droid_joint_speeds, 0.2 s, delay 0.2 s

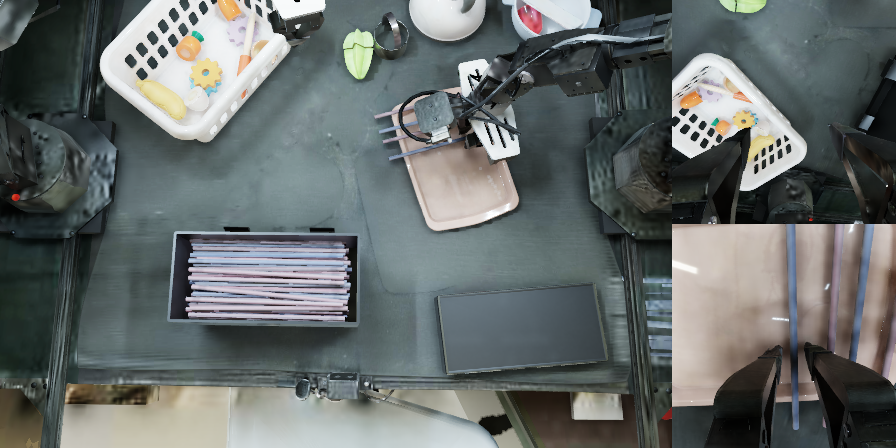R joints -18 -1 47 10 35 -39, 62 -188 18, -5 16 -99, 96 27 0, 16. L joints 16 16 -33 0 106 -1, 116 65 280, 1 0 -100, -96 -27 -1, 61. Camera -250 -8 838, 21 3 -98, 1 -100 -3

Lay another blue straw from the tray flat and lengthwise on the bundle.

[0.01, -0.09, -0.04, -0.08, 0.11, 0.08, 1.00, 0.00, 0.00, 0.00, 0.00, 0.00, 0.00, 0.01]
